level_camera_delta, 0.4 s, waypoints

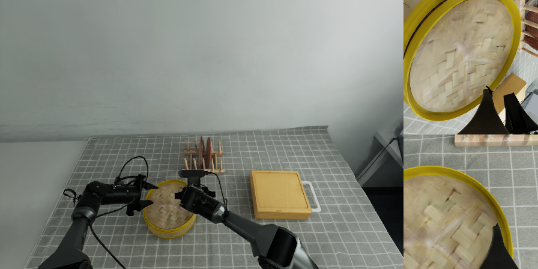R -44 752 423, 0 84 54, 100 -2 2, 41. L -206 713 400, 58 71 40, 32 -65 69, 51. Camera 890, -2 71 70, 100 3 0

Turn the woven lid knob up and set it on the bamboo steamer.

R498501487496500499501 L500500500500500500499
